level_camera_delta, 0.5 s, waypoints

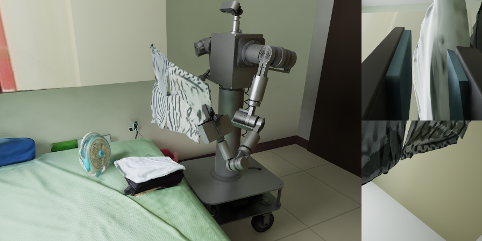R 6 401 1769, -9 -19 -98, 92 35 -15, 82. L 115 352 1144, -39 -85 34, 81 -15 56, 12. Camera 923, 0 34 94, 100 0 0

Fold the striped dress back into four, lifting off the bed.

R524484501499499498501 L519495486498504501488
